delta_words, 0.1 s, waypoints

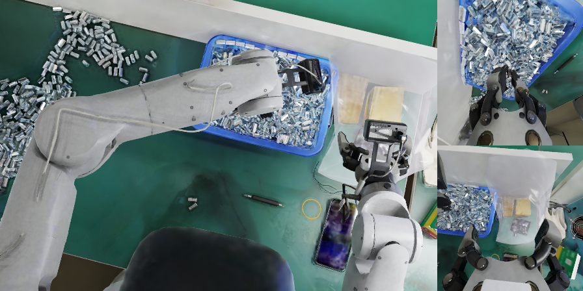R 303 1052 214, 10 54 83, 99 0 -11, 121. L 100 1120 308, 15 98 16, 18 13 -97, 6. Camera 1266, 0 98 18, 100 0 0

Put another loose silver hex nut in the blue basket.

L right 8 down 5 away 10 tipaway 1 cw 2 close 6
